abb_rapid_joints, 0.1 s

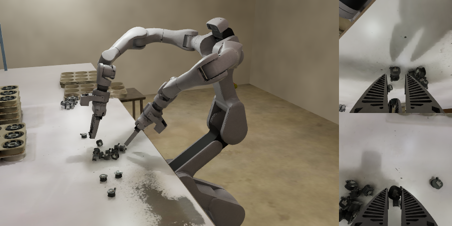R joints 30 -21 -120 -69 161 -36 -50, 495 -88 75, 26 0 -97, 1 -100 0, 33. L joints -31 56 130 -135 73 -13 -41, 336 34 64, 50 -36 -79, 58 81 0, 47. Base. Camera 750 1663 820, -34 -88 -34, -93 36 0
T_ROB_R: MoveAbsJ [30.2,-21.4,-119.7,-68.8,161.3,-36.3,-50.0], vmax, fine, tool0;
T_ROB_R: g_MoveTo 33.5;
T_ROB_L: MoveAbsJ [-31.0,56.0,130.0,-134.9,72.9,-13.4,-41.3], vmax, fine, tool0;
T_ROB_L: g_MoveTo 47.0;
Set_base [0.0,0.0,0.0];

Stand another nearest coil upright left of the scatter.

T_ROB_R: MoveAbsJ [30.5,-22.8,-119.8,-69.0,161.0,-37.3,-49.5], vmax, fine, tool0;
T_ROB_R: g_MoveTo 18.4;
T_ROB_L: MoveAbsJ [-29.5,54.1,129.7,-132.8,72.9,-12.6,-41.0], vmax, fine, tool0;
T_ROB_L: g_MoveTo 47.7;
